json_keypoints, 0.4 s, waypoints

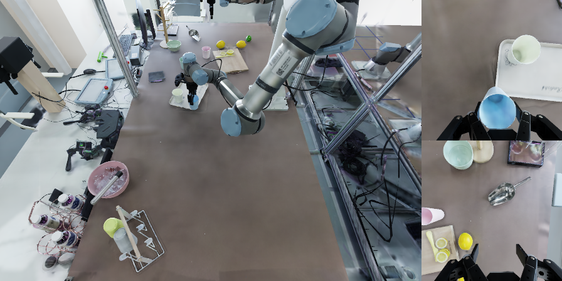R 428 -824 218, -2 -6 -100, 6 -100 6, 88. L 534 148 106, 0 0 -100, -18 -98 0, 77. Camera 400 1125 1028, 1 -58 -82, -100 -2 0
{"right": {"points": [430.8, -816.6, 337.4, 425.1, -770.3, 214.5, 431.1, -877.6, 220.9]}, "left": {"points": [533.9, 147.6, 226.1, 525.0, 100.2, 106.0, 542.2, 195.7, 106.2]}}

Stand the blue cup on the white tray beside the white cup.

{"left": {"points": [566.3, 72.8, 216.9, 560.8, 44.9, 96.8, 571.1, 101.2, 96.9]}}
